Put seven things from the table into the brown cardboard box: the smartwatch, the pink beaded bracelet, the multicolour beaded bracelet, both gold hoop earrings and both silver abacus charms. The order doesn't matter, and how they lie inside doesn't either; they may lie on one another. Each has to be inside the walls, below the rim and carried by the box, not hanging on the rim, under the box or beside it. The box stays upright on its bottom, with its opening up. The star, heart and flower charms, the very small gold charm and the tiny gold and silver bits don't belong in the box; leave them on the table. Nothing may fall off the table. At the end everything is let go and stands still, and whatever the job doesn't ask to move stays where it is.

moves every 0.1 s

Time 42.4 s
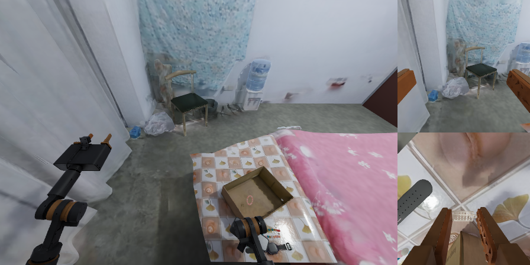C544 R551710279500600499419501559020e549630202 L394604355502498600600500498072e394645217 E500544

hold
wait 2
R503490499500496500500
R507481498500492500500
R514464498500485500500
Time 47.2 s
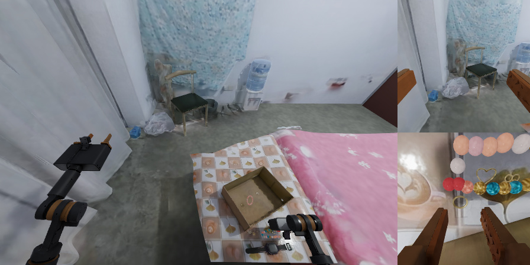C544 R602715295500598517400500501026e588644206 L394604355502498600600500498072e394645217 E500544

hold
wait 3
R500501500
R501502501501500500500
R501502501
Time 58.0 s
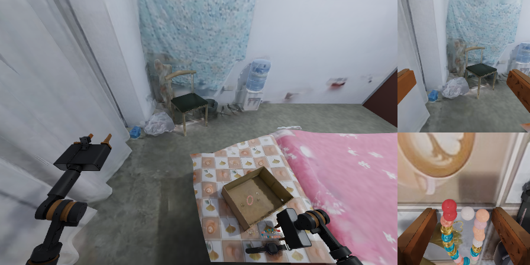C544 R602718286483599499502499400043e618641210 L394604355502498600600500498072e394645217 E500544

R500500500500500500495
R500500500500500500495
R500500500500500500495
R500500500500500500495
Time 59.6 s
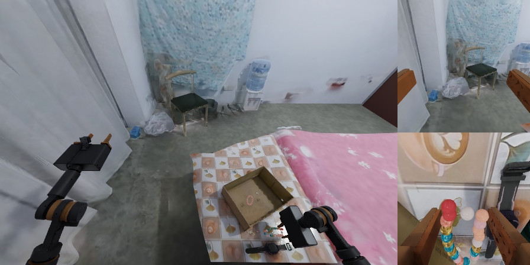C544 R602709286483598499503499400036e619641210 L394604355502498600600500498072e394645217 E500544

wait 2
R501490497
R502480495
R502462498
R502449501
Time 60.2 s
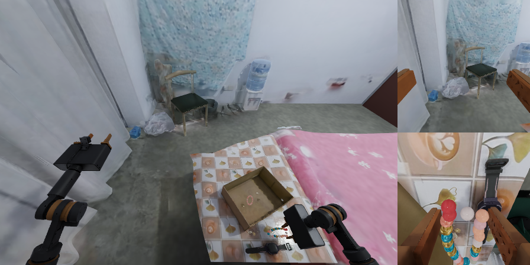C544 R603697285483598498503498400036e620641212 L394604355502498600600500498072e394645217 E500544

R496454522501505500500
R490463540501510499500
R484478556500521499500
R480491565500530499500
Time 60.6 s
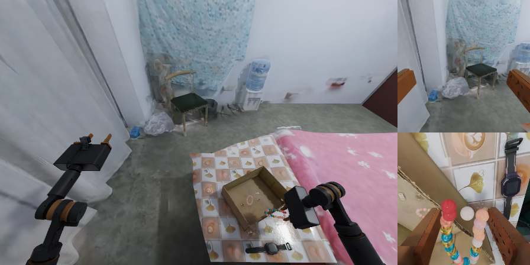C544 R599685303485599502478498402036e614641229 L394604355502498600600500498072e394645217 E500544

R479501566500534499500
R480507565501536499500
R484525554501537500500
R489542545501536501500
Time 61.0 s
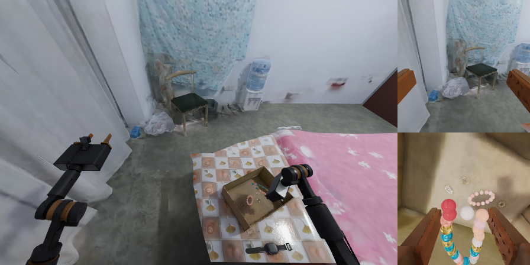C544 R593692328490599511430501429036e601639245 L394604355502498600600500498072e394645217 E500544

R496553524500531501500
R501556510501527502500
R503544501500518501500
R503530498499510501500
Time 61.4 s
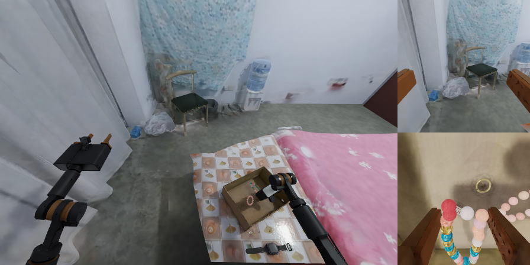C544 R593712333493599515410500456036e595640245 L394604355502498600600500498072e394645217 E500544

R501514499500505501514
R501504499500501500514
R500500500500500500508
hold
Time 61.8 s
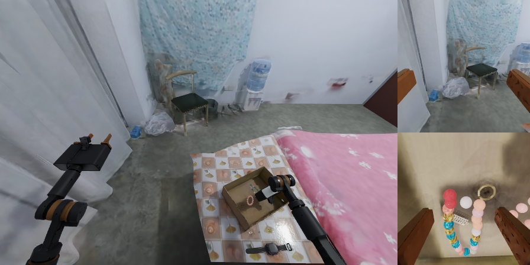C544 R593714333493599515409499459050e595640244 L394604355502498600600500498072e394645217 E500544

hold
hold
R500491500501501500500
R500482500502502500500
R499464498504504500495
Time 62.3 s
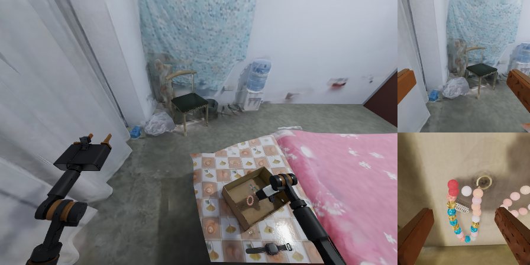C544 R593710333493598517408500460050e595640244 L394604355502498600600500498072e394645217 E500544

R498449496506505500495
R491446484508507500495
R486449471509508501495
R480467455510508502495
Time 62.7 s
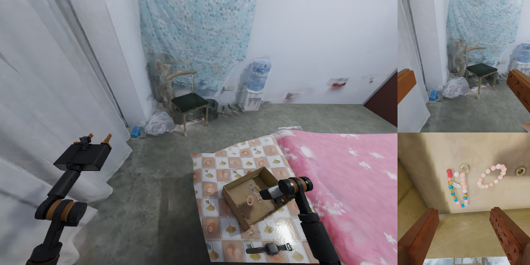C544 R590687324496595530404504472041e588642228 L394604355502498600600500498072e394645217 E500544

R477482445511509501495
R473495438511509502495
R473500438511509503495
R474509437510509503495
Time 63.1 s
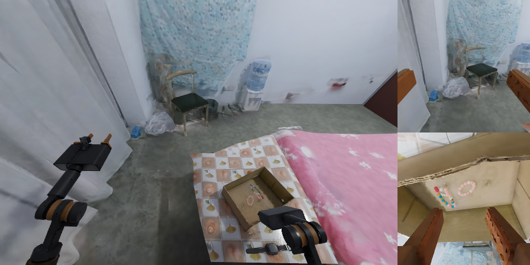C544 R579684301499588547401506487033e576638193 L394604355502498600600500498072e394645217 E500544

R473516439509508503495
R476534452508507503495
R480548467508507503495
R486555485506505503495
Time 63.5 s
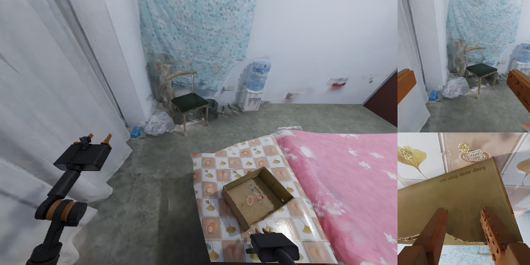C544 R570698286501580560400502498025e567624167 L394604355502498600600500498072e394645217 E500544

R491557499505505503495
R495542505504503501495
R496528503502502501495
R499512503501501501495
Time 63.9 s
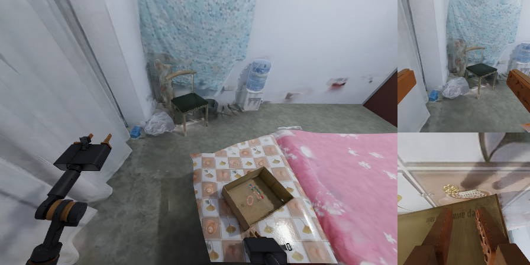C544 R568714286502577564400501503018e563624170 L394604355502498600600500498072e394645217 E500544

R500504500499500500495
R500500500500500500495
R500500501500500500495
R500500500500500500495
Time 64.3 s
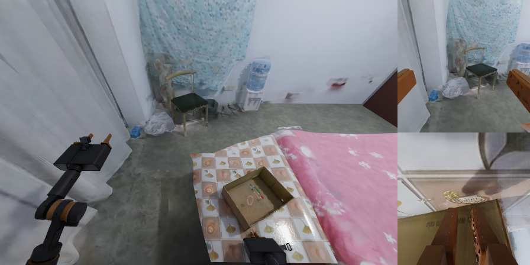C544 R568714286502577563400500503011e563625171 L394604355502498600600500498072e394645217 E500544

R500500500500500500495
R500500500500500500495
hold
hold
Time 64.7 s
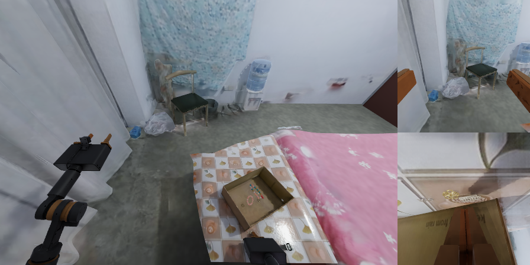C544 R568714287502577563400500503000e563625171 L394604355502498600600500498072e394645217 E500544

hold
R499501501
R499501502
R498501503
R498501503
R499501504
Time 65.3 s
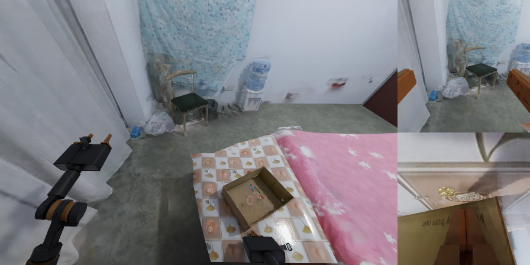C544 R567714288502577564400501502000e563625172 L394604355502498600600500498072e394645217 E500544

R499501504
R499501502
R499501502
R499501502
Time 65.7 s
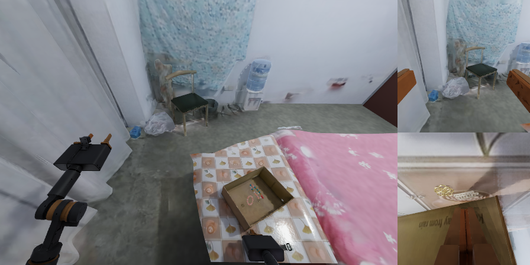C544 R567715289502577564400501502000e563626173 L394604355502498600600500498072e394645217 E500544

R498501503
R498502503
R499501503
R499501503
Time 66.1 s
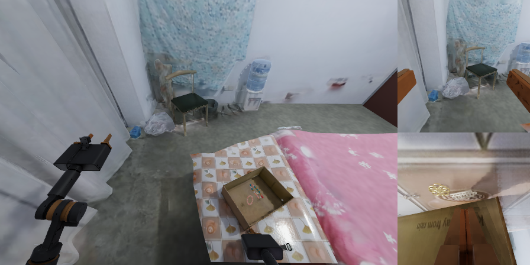C544 R566715290502577564400501502000e562626174 L394604355502498600600500498072e394645217 E500544

R499501503
R499502501
R500503500
R500502500
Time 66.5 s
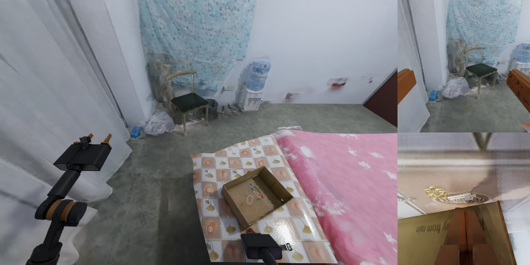C544 R566716291502577564400501502000e562627175 L394604355502498600600500498072e394645217 E500544

R500501500
R500502500
R500502500
R500502500
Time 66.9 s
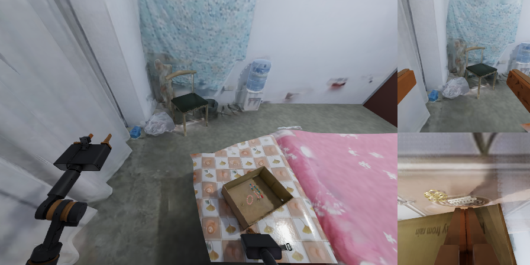C544 R566717291502577564400501502000e562627175 L394604355502498600600500498072e394645217 E500544

hold
R500502500
hold
R500502500
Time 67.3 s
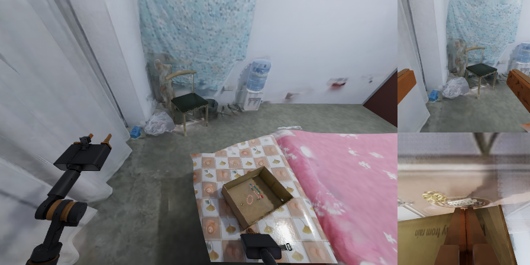C544 R566717291502577564400501502000e562627175 L394604355502498600600500498072e394645217 E500544

R500502500
R500500500
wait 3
R500501500
R500502500
R500501498
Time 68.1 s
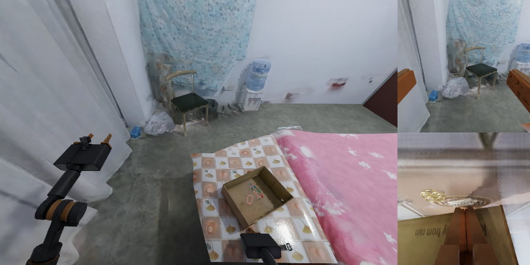C544 R566717291502577564400501502000e562627175 L394604355502498600600500498072e394645217 E500544

R500501494
R499501491500499500500
R498500487
R499501485500497500500
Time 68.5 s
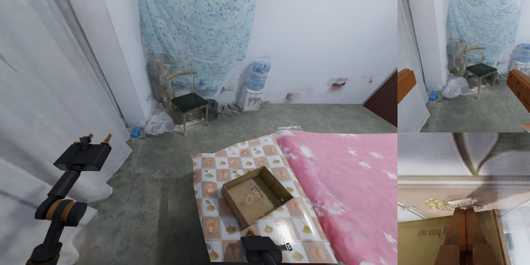C544 R565717288501576565400500501000e562625173 L394604355502498600600500498072e394645217 E500544

R498501484500496500500
R498500487500495500500
R499500489499496500500
R501498494
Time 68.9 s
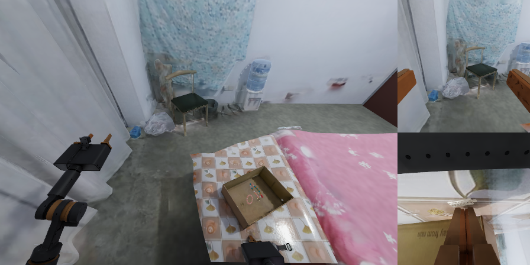C544 R564717283497577564400500495000e566624168 L394604355502498600600500498072e394645217 E500544

R501495499
R500493500
R500492500
R500496500
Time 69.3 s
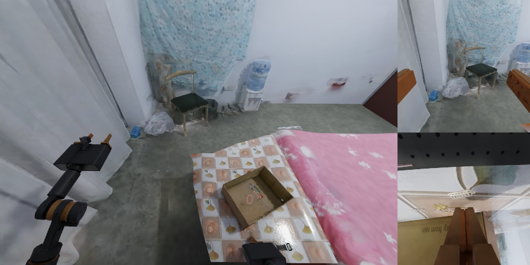C544 R565715282497577563400500496000e567624167 L394604355502498600600500498072e394645217 E500544

hold
hold
hold
R500493499494498498500
R500487499487496496500
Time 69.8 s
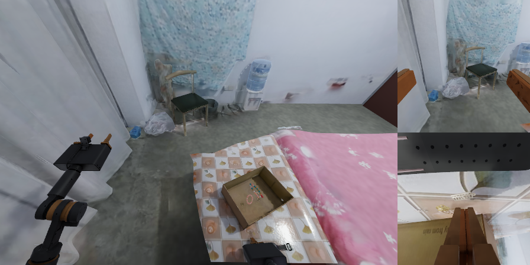C544 R565715281498581559400501495000e568624167 L394604355502498600600500498072e394645217 E500544

R500480501479494496530
R500477501473492495530
R500491505473491496524
R500509505473492497513
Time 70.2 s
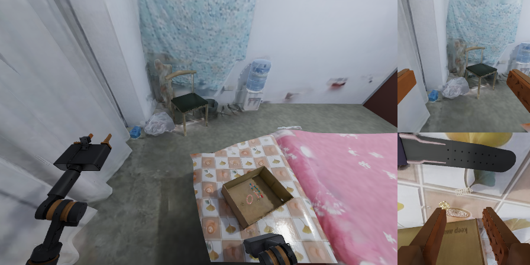C544 R565709279499597525402504482029e572634184 L394604355502498600600500498072e394645217 E500544

R501515504478494497500
R501514505484495498500
R501508502492497500500
R501501503
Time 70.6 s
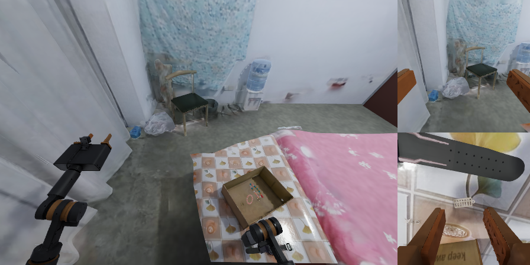C544 R565715280500600500403500474031e572640203 L394604355502498600600500498072e394645217 E500544

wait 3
R500502500
R500503500
R501503499
R501503499499499499500
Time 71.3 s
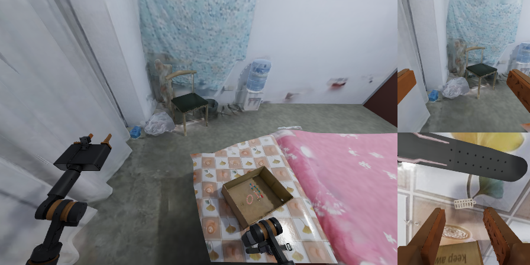C544 R566715280500600500403500474031e572640203 L394604355502498600600500498072e394645217 E500544

R500504499
R500504498
R501503499
R501504499
